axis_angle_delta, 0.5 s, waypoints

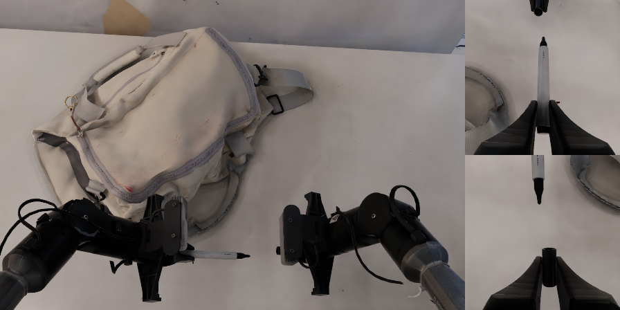R 267 -87 95, -5 50 -87, 100 8 -1, 14. L 242 89 127, 5 -60 -79, -99 -10 2, 12. Camera 84 -1 895, 41 3 -91, 8 -100 0

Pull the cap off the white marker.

right position: -0.5 -0.2 -0.2; rotation: -0.40 0.20 0.89 1.2; gripper: 0.0
left position: 0.0 0.0 0.0; rotation: 0.49 -0.84 -0.22 0.1; gripper: 0.1
